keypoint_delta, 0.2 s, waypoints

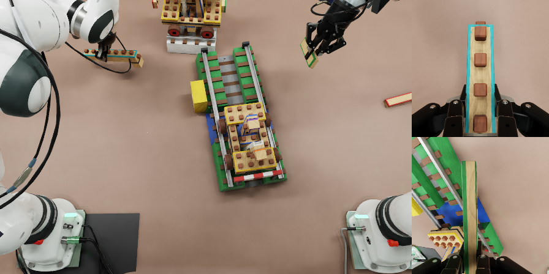R 319 793 565, -39 82 -42, 92 31 -24, 16. L -387 959 691, -29 96 2, 21 4 98, 32. Camera 1035, -1 94 35, 100 1 0

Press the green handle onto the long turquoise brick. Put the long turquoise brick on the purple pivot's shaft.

R466480499504490482473484493 L528475493524506451535506515
